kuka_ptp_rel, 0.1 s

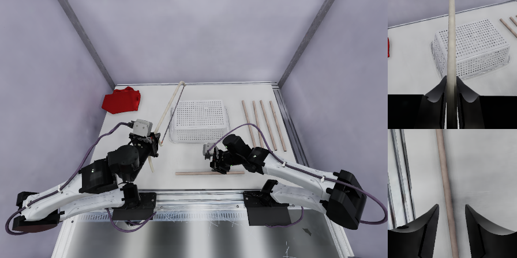R joints 49 61 33 -22 -23 -25, 136 -66 99, 10 71 -70, 99 -14 0, 35. L joints -69 36 49 -29 -50 -11, 189 158 316, 93 -32 -18, -32 -95 0, 10. Camera -114 14 860, 51 1 -86, -1 -100 -2

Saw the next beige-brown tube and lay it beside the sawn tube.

R: PTP_REL {A1 -3.44, A2 -0.95, A3 -0.03, A4 -1.09, A5 -0.36, A6 -0.58}
R: GRIP(35.7)
L: GRIP(0.0)
